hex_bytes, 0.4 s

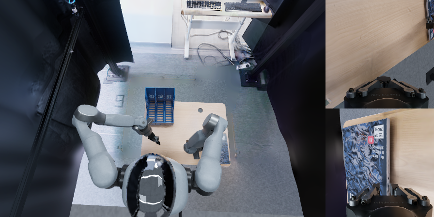R 412 1435 167, 67 74 7, -74 67 3, 21. L -22 1276 177, 46 81 -37, 77 -57 -29, 0. Camera 1456, 0 94 35, 100 0 0

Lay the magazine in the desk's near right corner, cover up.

7D37B14A77E76E16D4C8D800800800800800800FFF
